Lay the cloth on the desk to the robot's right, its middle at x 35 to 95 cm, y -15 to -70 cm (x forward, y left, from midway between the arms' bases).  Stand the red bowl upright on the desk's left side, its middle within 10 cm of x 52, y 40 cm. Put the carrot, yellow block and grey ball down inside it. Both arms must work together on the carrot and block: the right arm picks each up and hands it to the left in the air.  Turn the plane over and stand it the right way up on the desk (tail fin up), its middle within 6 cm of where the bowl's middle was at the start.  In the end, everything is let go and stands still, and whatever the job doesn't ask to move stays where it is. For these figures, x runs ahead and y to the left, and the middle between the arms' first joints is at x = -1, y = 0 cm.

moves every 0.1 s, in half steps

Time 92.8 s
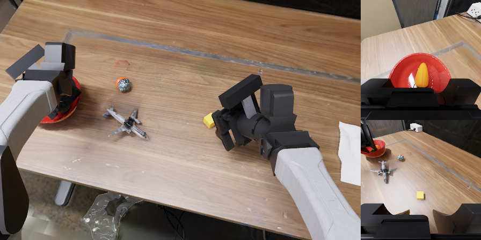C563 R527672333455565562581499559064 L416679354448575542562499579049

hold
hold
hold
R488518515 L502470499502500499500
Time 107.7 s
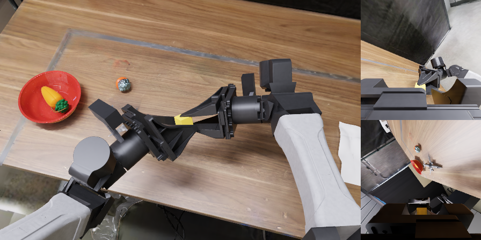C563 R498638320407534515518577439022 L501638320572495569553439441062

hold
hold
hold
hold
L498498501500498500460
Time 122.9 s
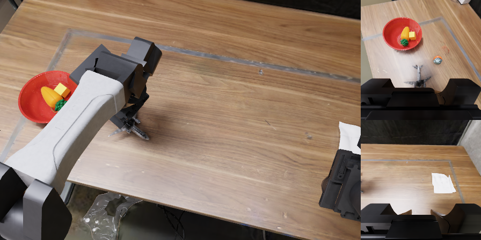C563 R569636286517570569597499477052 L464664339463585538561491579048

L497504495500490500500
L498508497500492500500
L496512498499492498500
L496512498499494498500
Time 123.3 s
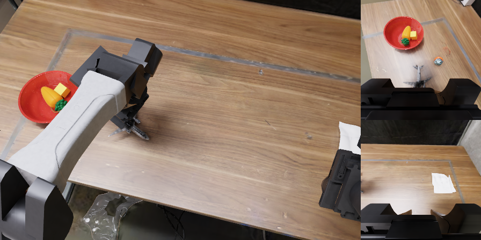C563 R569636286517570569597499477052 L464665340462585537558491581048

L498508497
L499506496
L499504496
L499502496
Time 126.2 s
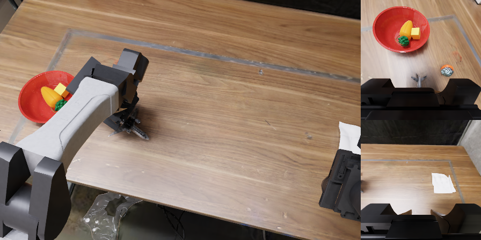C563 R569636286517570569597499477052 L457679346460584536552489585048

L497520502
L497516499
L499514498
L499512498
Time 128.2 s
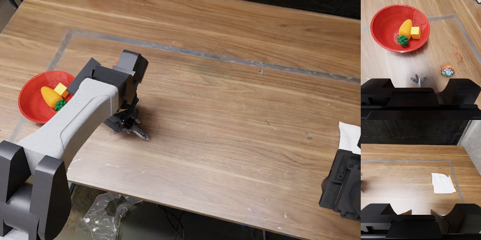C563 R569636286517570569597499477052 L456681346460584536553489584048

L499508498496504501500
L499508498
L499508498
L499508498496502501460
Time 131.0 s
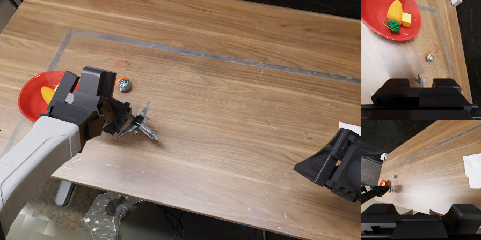C563 R555639294467571563581555481046 L466666340502579561548446569013

R452470529502492558500 L589394501547516445490
R453468531502494558500 L590390498546518443490
R454476528500494558500 L590386498546518443490
R453484524496494560500 L586382496546518443490
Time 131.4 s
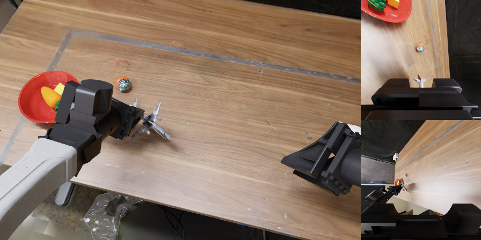C563 R548638297448561559565574481046 L475662338521567571538427557013

R450482523496492560500 L584384497547518445490
R448482520498492559500 L580388495547518445490
R450480519497492557500 L579396496546518446490
R452480517497492557500 L576400495541518446490
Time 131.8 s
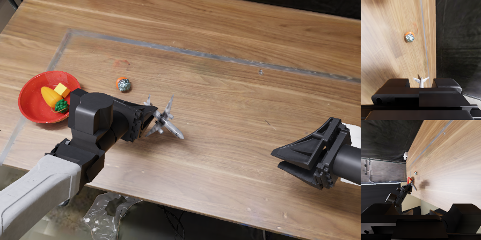C563 R542636300433547557544588481046 L484657338537550578525413543013

R455478522497492557500 L576392495544518447490
R452478522499492556500 L576392495544518447490
R449480521497490557500 L574404489541518446490
R449480521497490557500 L573416483540518448490
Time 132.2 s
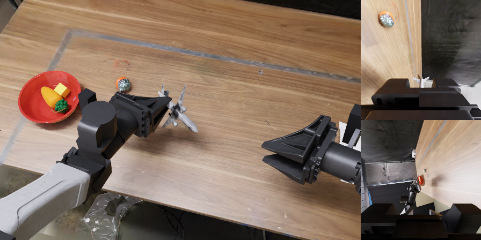C563 R536636303422529555521596479046 L493647339550525583507404525013

R450480526499488556500 L569420478538518449490
R452478525500490550500 L563418475536518453490
R463474520502490539500 L550420477531514460490
R468470516505492526500 L536424479526512466490
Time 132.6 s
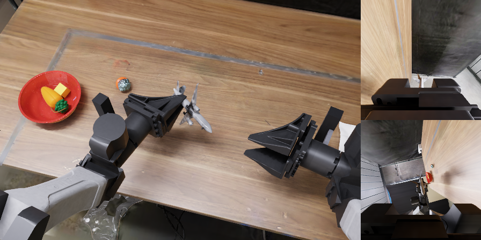C563 R530636307416512553499597476046 L501643338557505582491401513013

R473470513507494517500 L526436481520510472490
R472480509503496512500 L522450483516510477490
R474492508500496512500 L522460483512510482490
R477502508497498509500 L524464482509510485490
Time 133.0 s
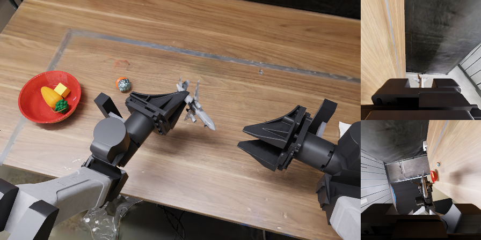C563 R526632309414506551494598480046 L502639337558496581484402507013

R481506510496500508500 L526464481510510486490
R486508507496500508500 L522464483508510487490
R489502505498500504500 L519468485508508490490
R495500503 L517470486506508491490
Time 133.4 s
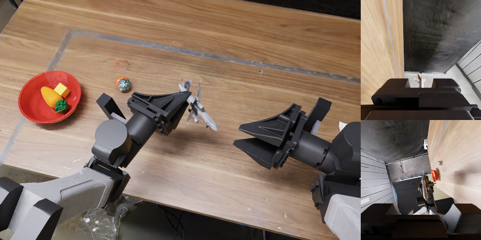C563 R524632310414504550492598479046 L503638337559494581481402506013

R495500503 L516472487506508491490
R495500503 L516474487506508491490
R495500503 L516474487504508492490
R495500503 L516474487504508492490
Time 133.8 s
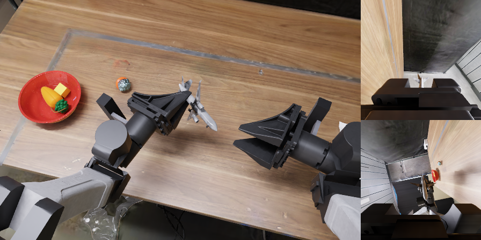C563 R524632310414504550492598479046 L503638337559493581481402505013

R495500503 L516474487504506492490
R497502502 L516474487504506492490
L516474487504506492490
L516474487504506492490
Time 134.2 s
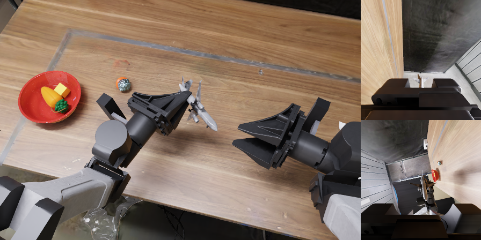C563 R524632310414504551492597478046 L503638337559492581481402505013

L516474487504506492490
L512476490504506495490
L507480493504504495490
L503484498
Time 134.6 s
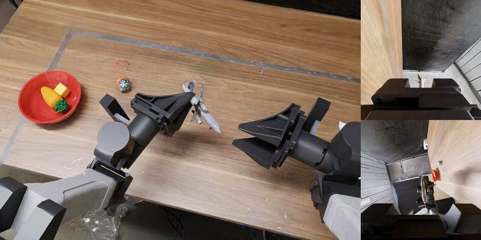C563 R524632310414504551492597478046 L505636335560491579478402505013

L502484499
L502486499
L502488499
L502488499
L502488499
L502488499
L502488499
L502488499
L502488499
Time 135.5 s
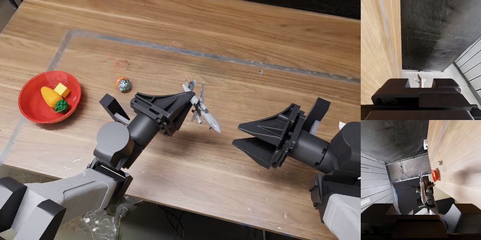C563 R524632310414504551492597478046 L505636335560490579478403505013

L502490499
L501490502
L501490502
R479506512506498501500 L501490502
R462510523509498503500 L501490502
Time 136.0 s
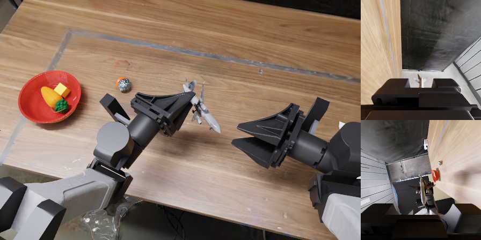C563 R523633311414503550491597479046 L505636335561490579478403505013

R452512529512496504500 L501490502
R468498524511498502500 L498492501
R479480523514500500500 L500494500
R485466524516502499500
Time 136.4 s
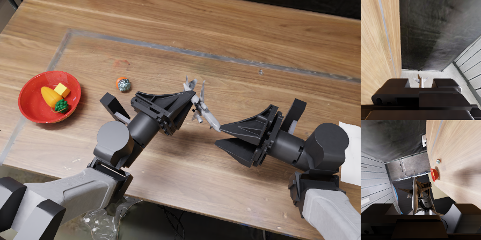C563 R516637313412502548490597479046 L505635335561489579478403504013

R486466526516502499500 L500496500
R481476522512502500500 L500496500
R482484519507502500500 L498496501
R484486520506502501500 L500496500
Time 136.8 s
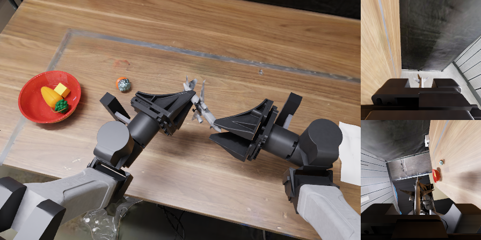C563 R513636315413501548491598482046 L505635335561489579478403504013

R487482520507502500500
R487480520508500502500
R491478515509500499500
R494480513507500500500
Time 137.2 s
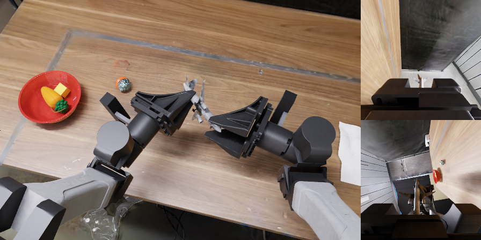C563 R511636317412500548490598482046 L505635335561489579477403504013

R499480510507500500500
R501480509507502500500
R501482509507500500500
R501482509507500500500
R500482507506500498500
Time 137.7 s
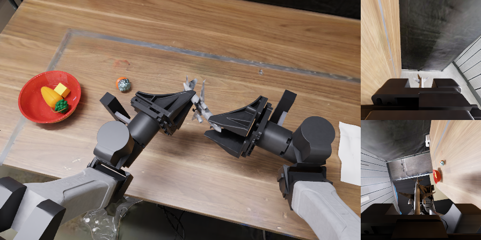C563 R511636317413500549490598483046 L505635335561489579477403504013

R500480507506500498500
R500480507507500500500
R500480507506500498500
R500480507506500498500
R500480507506500498500
R500480507506500498500
R500480507506500498500
R501484504
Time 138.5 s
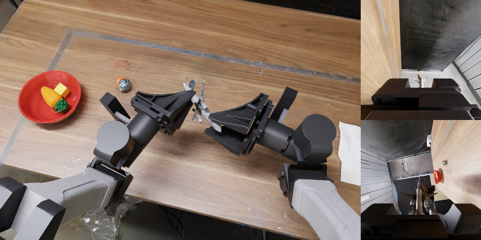C563 R511635318413499549490598484046 L505635335561489579477403504013

R499492503
hold
hold
R500498500500500500460
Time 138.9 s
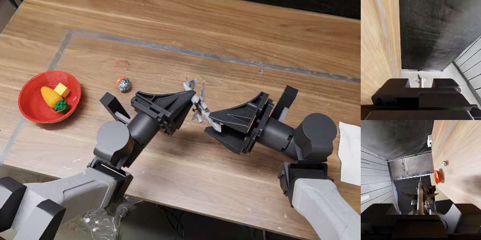C563 R511634318413499549490598485040 L505635335561489579477403504013

R500498500500500500460
R500498500500500500472
R499500498500500500492 L499496498
R499500498500500500493 L499496498
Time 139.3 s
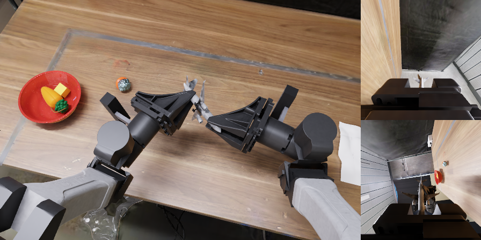C563 R511634318413498549490598485013 L505635335561490579478403504013

R499500498500500500493 L499496498
R500500500500500500487
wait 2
L499496498
hold
L499496498500500500532
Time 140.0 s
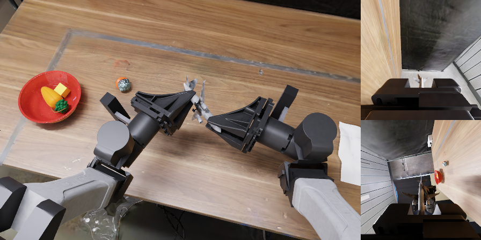C563 R511634318413498549490598485013 L505635335561490579478403504013

L499496498500500500532
L499498498500500500529
L500502500501500502507
L500508500
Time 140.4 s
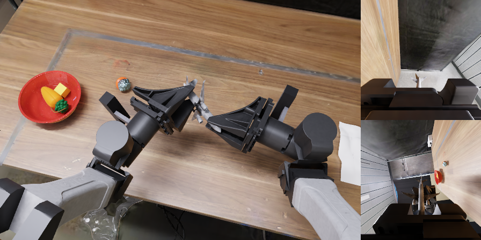C563 R511634318413498549490598485013 L505634335561488579477403503045

L501510502
L501510502
L501510502
L482520480496500508500
L464530459493500514500
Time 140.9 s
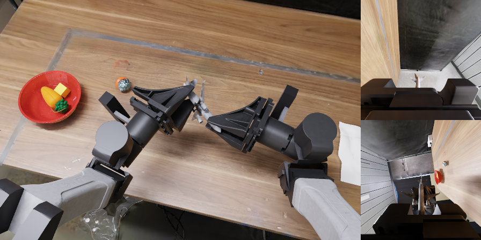C563 R511634318413498549490598485013 L505633335561488579476403503045

L453540447490500518500
L453550450489500534500
L451564465486500548500
R501496504505502489490 L454564492486500559523
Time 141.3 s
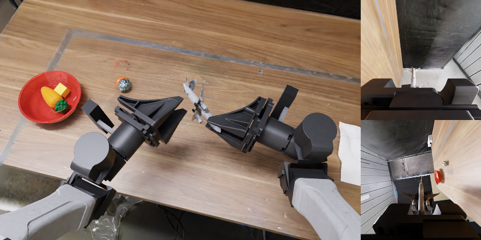C563 R511634318413499549491598485013 L498629326562491578485401501050

R500494512512504478490 L457566511487502564523
R499518524512504468490 L462584525481502565512
R501538531514504462490 L464592529478502565500
R499542524511502466490 L471592517477504556500
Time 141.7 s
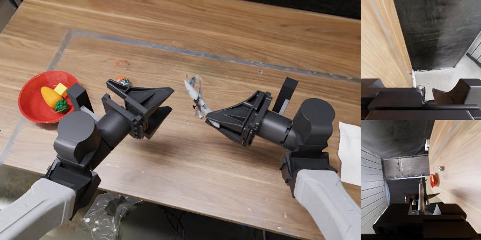C563 R511637322414508550504600491013 L493631330561507579510400501068

R501548523512502463490 L466596518475504557500
R500554526513502458490 L459598522476504561500
R501558531517502453490 L451592527478504565500
R502562532517502450490 L445594529477504568500
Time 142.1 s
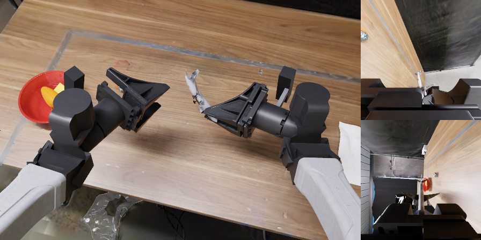C563 R511641327418519553523597500013 L488634335558523578533406504068

R504568531516502449490 L444606525474504570500
R505570533515502447490 L444620525470504570500
R506568532517502446490 L440634525466502572500
R508566533518504447490 L433638525465500574500
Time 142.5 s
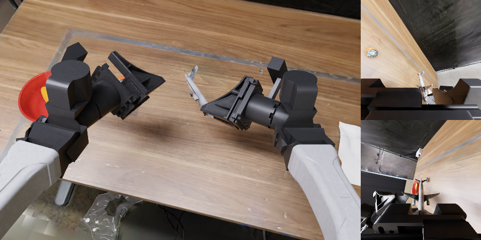C563 R510648333425533557546588510013 L484637340552539576556417504068

R509564532520504446490 L426634525467496574500
R511562536520504446490 L422626523470496575500
R513558537520502446490 L421620521470496575500
R514556539521502448490 L419616522470496575500
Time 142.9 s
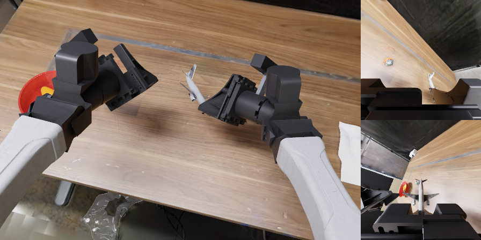C563 R510655338435545562567572518013 L478643346538554575577436507068

R513550542524504449490 L423622522469496573500
R513544542524504449490 L426630518469496573500
R512538547526506449490 L429624513469498569500
R512532552529506450490 L430612510471498565500
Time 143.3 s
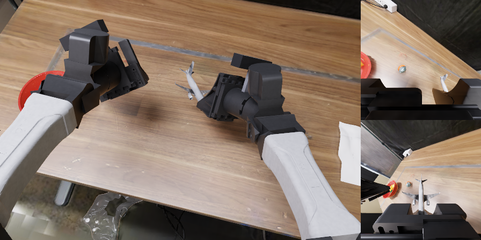C563 R510660343446551567580554524013 L471649352523564573589456511068

R514528553529506450490 L436598509473500561500
R514526558532506450490 L440592506476500559500
R515528562532506450490 L443594509475500557500
R514530565534506449490 L442598507474500555500
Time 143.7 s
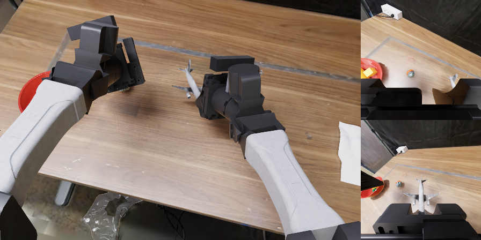C563 R509666349461555574592528528013 L465654358507570572597478512068

R512540573533506452490 L445608515474500548500
R510544577531506456490 L448614515474500541500
R510538573527504465490 L453608512476500533500
R509532561523504477490 L460590500477500527500
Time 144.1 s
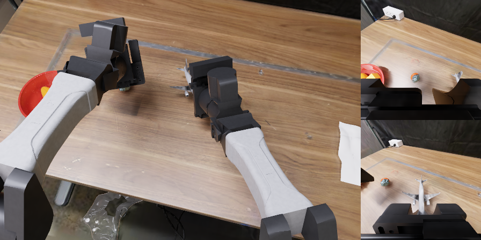C563 R509676357472556578595506529013 L462662363498572569599491512068

R510522551518504488490 L466570491480500520500
R506514546517502493490 L471556488482500517500
R501506542515500497490 L472554487484498515500
R500504536514500500490 L474556486484498515500
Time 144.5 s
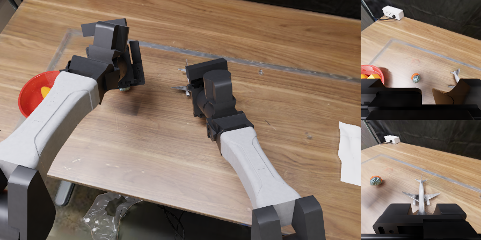C563 R510682360475555580596501528013 L462662363498572569599492511068

R499504532514500500490 L474556486483498514500
R500504529512500500490 L472556487483498514500
R500506529512500500490 L472556487483498514500
R500504529512500500490 L474556486483500514500
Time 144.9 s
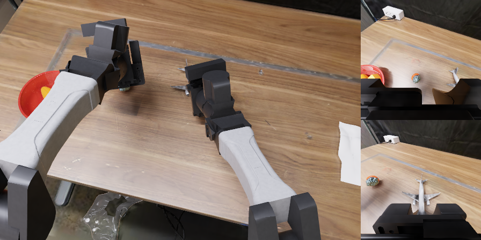C563 R509684362476554581596501528013 L462662363497572569599493512068

R500506526510500501490 L474556486483500514500
R500502522510500501490 L475554488483500514500
R500502519507500500490 L477556487483500514500
R501502516507500500490 L475554488483498514500
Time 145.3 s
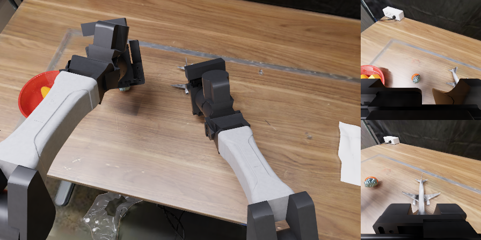C563 R509684364476553581596500528013 L462662364497572569599493511068

R502502513507500500490 L474558486483498514500
R500502512507500500490 L474558486483498514500
R502502511507500500490 L473560484483498514500
R502502511507500500490 L473560484483498514500
R502502511507500500490 L473560484483498514500
R500502512507500500490 L473560484483498514500
R502502511507500500490 L473560484483498514500
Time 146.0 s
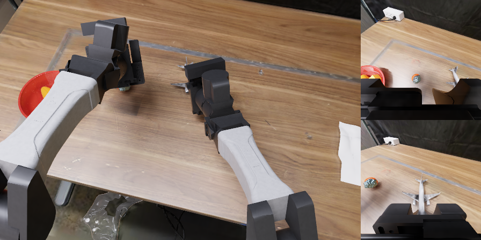C563 R509684364476552582596500528013 L462662364497572570599493511068

R501504509 L477558484482500512500
R502508506 L480552484483500511500
R502508506 L484536487487500506500
R502510506 L488516493493498504500
